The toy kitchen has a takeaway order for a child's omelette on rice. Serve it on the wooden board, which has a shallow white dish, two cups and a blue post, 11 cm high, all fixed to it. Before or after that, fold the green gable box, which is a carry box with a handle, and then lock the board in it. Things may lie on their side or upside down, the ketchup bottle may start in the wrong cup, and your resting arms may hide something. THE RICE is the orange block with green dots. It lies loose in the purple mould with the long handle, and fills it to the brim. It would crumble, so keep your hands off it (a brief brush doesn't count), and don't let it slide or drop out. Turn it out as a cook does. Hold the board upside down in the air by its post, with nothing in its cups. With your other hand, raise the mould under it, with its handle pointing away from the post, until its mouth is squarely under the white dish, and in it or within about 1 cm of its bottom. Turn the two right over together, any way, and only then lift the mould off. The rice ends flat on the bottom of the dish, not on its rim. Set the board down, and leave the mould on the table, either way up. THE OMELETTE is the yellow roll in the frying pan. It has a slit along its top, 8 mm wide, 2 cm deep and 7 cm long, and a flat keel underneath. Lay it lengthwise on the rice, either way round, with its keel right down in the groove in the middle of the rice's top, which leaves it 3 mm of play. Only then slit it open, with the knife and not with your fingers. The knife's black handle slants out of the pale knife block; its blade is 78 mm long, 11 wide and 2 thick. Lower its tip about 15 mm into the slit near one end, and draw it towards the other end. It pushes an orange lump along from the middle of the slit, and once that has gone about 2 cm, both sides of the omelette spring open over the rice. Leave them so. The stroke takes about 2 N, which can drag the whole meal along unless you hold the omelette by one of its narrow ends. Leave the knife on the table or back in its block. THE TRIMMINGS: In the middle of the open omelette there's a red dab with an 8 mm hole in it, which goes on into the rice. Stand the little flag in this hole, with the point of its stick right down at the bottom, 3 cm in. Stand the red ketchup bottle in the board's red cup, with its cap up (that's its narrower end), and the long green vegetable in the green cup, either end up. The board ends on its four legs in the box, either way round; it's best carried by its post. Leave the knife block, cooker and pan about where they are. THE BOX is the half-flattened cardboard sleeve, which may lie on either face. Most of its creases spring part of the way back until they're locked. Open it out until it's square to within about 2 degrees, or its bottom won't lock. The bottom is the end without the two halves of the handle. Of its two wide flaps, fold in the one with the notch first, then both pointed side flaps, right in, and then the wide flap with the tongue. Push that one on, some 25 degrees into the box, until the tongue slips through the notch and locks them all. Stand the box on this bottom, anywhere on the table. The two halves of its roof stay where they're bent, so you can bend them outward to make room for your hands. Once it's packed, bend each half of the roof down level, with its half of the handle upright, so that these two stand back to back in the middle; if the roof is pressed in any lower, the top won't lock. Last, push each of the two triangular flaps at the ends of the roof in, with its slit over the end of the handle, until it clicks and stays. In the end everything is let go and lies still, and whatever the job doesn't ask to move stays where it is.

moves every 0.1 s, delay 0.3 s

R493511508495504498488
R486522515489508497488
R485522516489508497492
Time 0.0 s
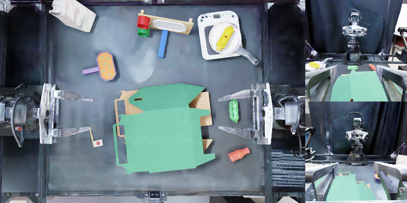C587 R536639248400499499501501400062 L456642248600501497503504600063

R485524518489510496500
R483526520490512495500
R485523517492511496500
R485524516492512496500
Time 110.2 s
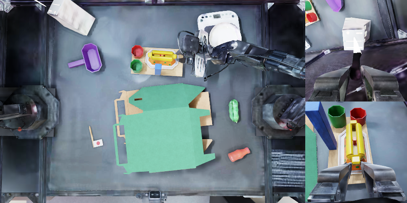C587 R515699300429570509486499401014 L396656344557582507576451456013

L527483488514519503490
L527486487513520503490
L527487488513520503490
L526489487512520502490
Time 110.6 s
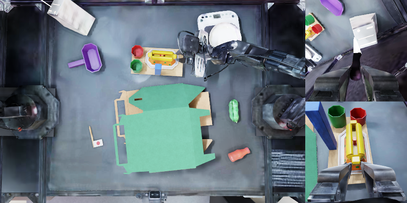C587 R515699300429570509486499401014 L404651341556583506565461435013

L527489487512520502490
L527489488512520502490
L527490488512520501490
L528489488512520501490
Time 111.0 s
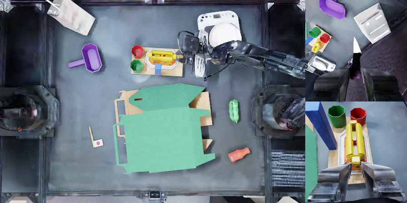C587 R515699300429570509486499401014 L415648336555584502544473414013

L527489489512520501490
L528489489512521501490
L528490489512521500490
L528491489512520500490
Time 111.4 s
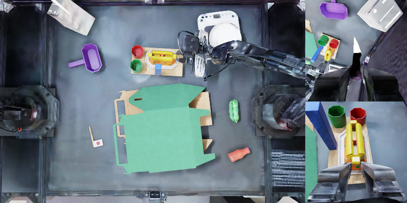C587 R515699300429570509486499401014 L424648332554584498524482405013

L528493490511520500490
L529494490511521500490
L529495491510521499490
L529495490511521499490
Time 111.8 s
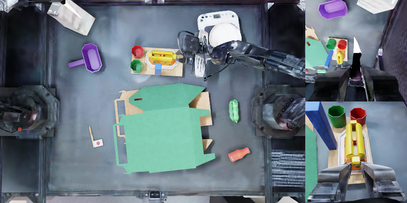C587 R515699300429570509486499401014 L434646327552585494498494400013

L529496491511521499490
L530496490511521499490
L530496490510521499490
L530497491510521498490
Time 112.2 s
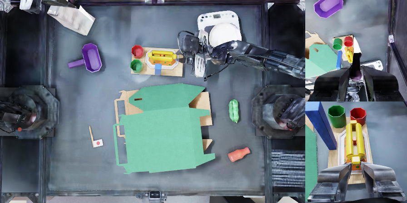C587 R515699300429570509486499401014 L445645322551585490472505404013

L530498490510521498490
L531498490511521498490
L532497490511521498490
L532498490511521497490
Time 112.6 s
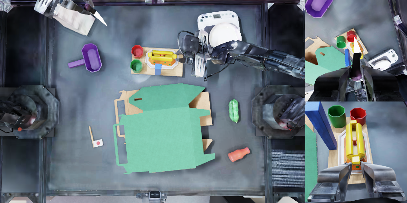C587 R515699300429570509486499401014 L457646317548586484445516418013

L532498490511521497490
L532498489511520497490
L533500489511520496490
L534500489511521496490
